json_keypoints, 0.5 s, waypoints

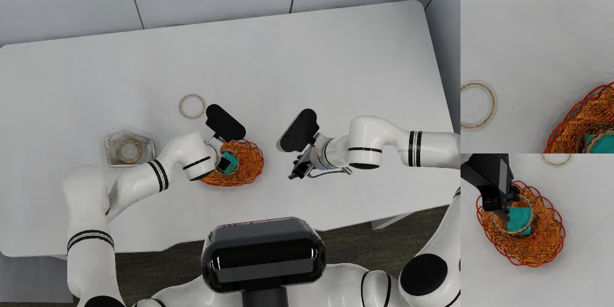R 310 -146 163, 20 20 -96, 72 -69 1, 8. L 374 43 77, 28 -12 -95, -70 -70 -12, 5. Camera 17 49 1366, 27 -3 -96, -12 -99 0
{"right": {"points": [286.6, -169.2, 278.6, 300.4, -136.1, 163.2, 320.5, -155.3, 163.5]}, "left": {"points": [340.6, 57.6, 191.2, 365.3, 34.0, 75.5, 383.1, 51.8, 78.4]}}

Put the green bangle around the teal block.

{"right": {"points": [286.7, -169.2, 278.6, 300.6, -136.3, 163.2, 320.4, -155.1, 163.5]}, "left": {"points": [343.9, 52.4, 187.4, 370.7, 31.5, 71.9, 384.7, 45.6, 74.4]}}
